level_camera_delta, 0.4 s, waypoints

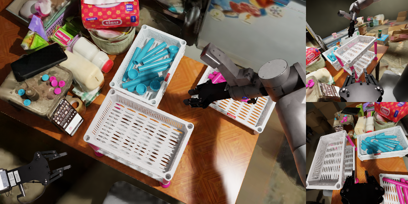R 109 798 301, -71 70 10, 42 30 86, 33. L -238 790 115, 90 25 36, 33 18 -93, 28. Camera 1018, 0 94 34, 100 0 0

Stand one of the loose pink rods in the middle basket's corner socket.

R594634532541507476501 L500500500500500500499
